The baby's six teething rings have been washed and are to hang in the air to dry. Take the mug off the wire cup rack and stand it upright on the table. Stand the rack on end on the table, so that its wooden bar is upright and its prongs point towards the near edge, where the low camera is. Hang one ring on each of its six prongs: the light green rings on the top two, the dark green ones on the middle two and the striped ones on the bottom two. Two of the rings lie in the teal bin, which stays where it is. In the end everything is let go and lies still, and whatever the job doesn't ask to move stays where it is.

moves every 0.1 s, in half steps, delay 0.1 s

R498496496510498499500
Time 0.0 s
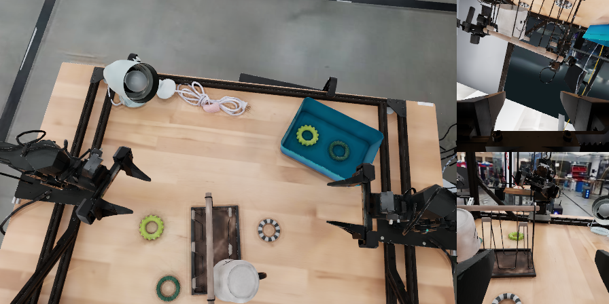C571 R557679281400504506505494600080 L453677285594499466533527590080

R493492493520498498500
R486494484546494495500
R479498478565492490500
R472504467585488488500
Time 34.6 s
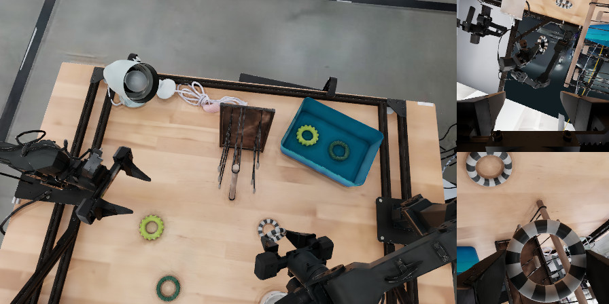C571 R526690267461566564408474471060 L453677285594499466533528590080

R473508560545488471490
R477536545534492478490
R486580522517494488490
R493606511507498495490
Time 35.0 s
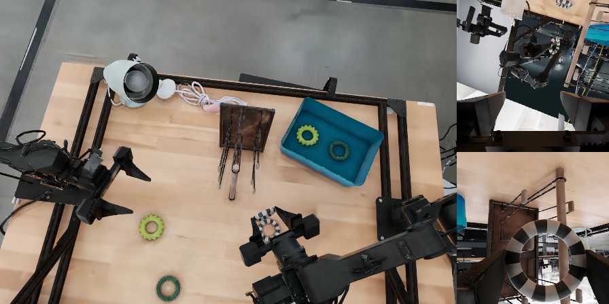C571 R522701278467555577408499461060 L453677285594499466533528590080

R494600517
R491578529
R486546536
R484526536
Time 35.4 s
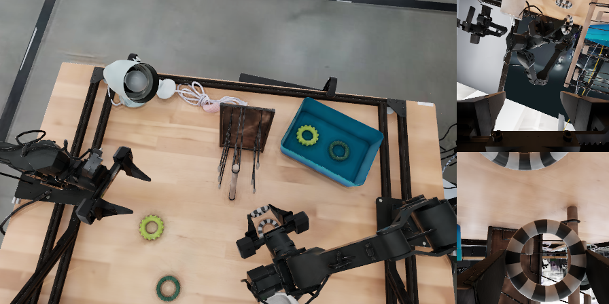C571 R521715283467555577408499461060 L453677285594499466533528590080

R485510526
R490508517
R495502505
hold
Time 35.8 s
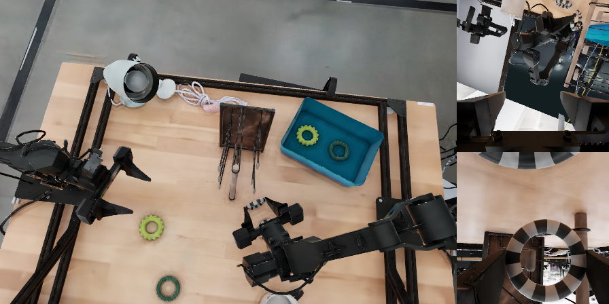C571 R520717287467555577408499461060 L453677285594499466533528590080

hold
hold
R498496498
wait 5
R497498508500498502490
R496496515502496504490
R497498525
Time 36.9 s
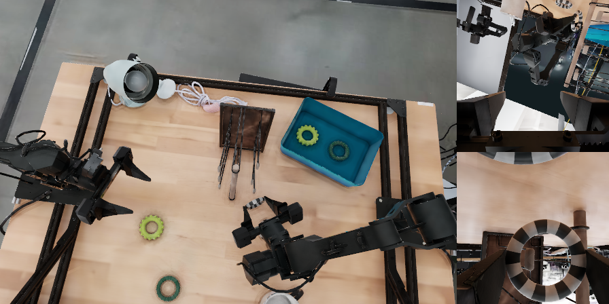C571 R519716288465554576408498460060 L453677285594499466533528590080

R499502528
R502504534
R502504534
R502504534
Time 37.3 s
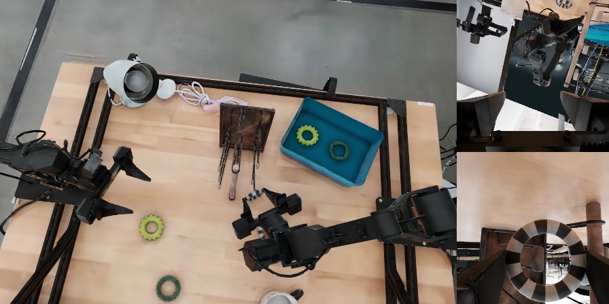C571 R519716295465554577408498460060 L453677285594499466533528590080

R502504534
R502506532
R502510530
R502508520
